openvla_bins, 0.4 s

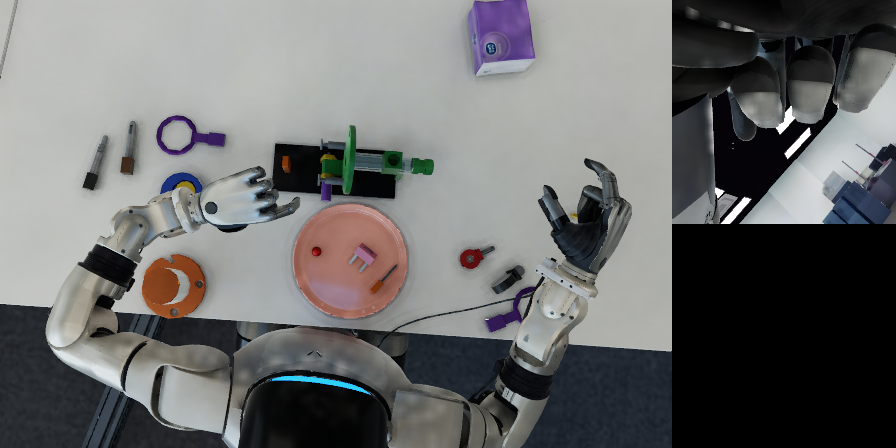R 287 -55 642, -45 -84 31, -69 55 47, 45, tips -16 -68 126, -15 -126 125, -1 -82 78, 13 -84 74, 29 -88 66. L -75 -31 750, 69 9 72, 73 -14 -67, 39, tips 19 64 135, 18 116 134, 20 80 83, 32 82 74, 44 86 63. Camera 899, 0 -12 -99

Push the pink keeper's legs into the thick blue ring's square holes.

128 128 128 128 128 128 144 128 128 128 128 128 128 128 128 128 128 128 128 128 128 128 155 143 148 145 94 169 135 128 127 128 128 129 128 128 128 128 128 128 128 128 128 128
